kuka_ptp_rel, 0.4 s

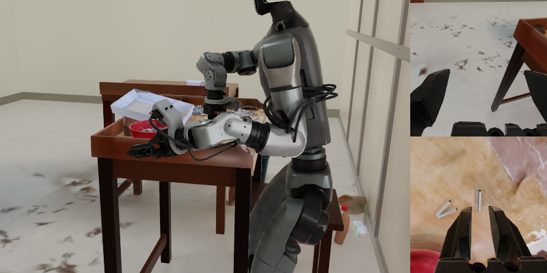R joints -61 -49 46 -9 -66 -91 50, 197 -127 31, -1 1 -100, -77 64 1, 17. L joints -3 7 31 -31 -1 37 -44, 287 214 84, 92 -24 -30, -24 -97 4, 82. Camera -68 1071 367, 23 -93 -27, -97 -24 1

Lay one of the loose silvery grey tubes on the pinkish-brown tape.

R: PTP_REL {A1 0.79, A2 3.42, A3 2.08, A4 2.04, A5 -6.80, A6 0.78, A7 -2.67}
R: GRIP(16.6)
